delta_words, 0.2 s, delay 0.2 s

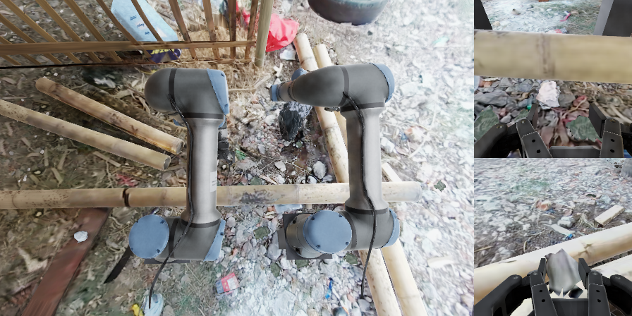R 544 1061 712, 82 54 -18, -20 -1 -98, 47. L -69 1135 372, 5 57 -82, -100 0 -7, 68. Camera 1272, 0 93 36, 100 0 0

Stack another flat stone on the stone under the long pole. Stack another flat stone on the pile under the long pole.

R left 134 down 6 near 26 cw 13 close 40 L left 123 up 51 near 18 tipnear 1 ccw 10 close 1
